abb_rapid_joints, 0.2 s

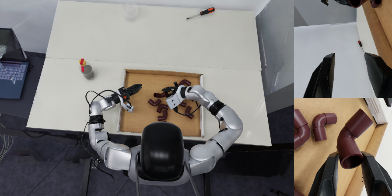R joints -63 -57 66 5 4 -19 38, 312 -30 92, 19 70 -69, 59 48 65, 24. L joints -25 37 5 19 78 -68 18, 322 91 121, 51 -86 -1, 12 9 -99, 38. Camera -24 53 1003, 32 0 -95, 5 -100 2
T_ROB_R: MoveAbsJ [-62.8,-57.2,65.7,4.8,3.7,-18.8,37.6], vmax, fine, tool0;
T_ROB_R: g_MoveTo 24.0;
T_ROB_L: MoveAbsJ [-24.9,36.6,5.3,19.2,77.9,-68.4,17.9], vmax, fine, tool0;
T_ROB_L: g_MoveTo 37.6;

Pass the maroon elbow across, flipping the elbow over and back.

T_ROB_R: MoveAbsJ [-67.7,-43.4,62.8,40.7,-15.9,-54.7,17.6], vmax, fine, tool0;
T_ROB_R: g_MoveTo 10.2;
T_ROB_L: MoveAbsJ [-28.8,35.8,0.8,21.7,78.5,-71.8,19.4], vmax, fine, tool0;
T_ROB_L: g_MoveTo 38.1;
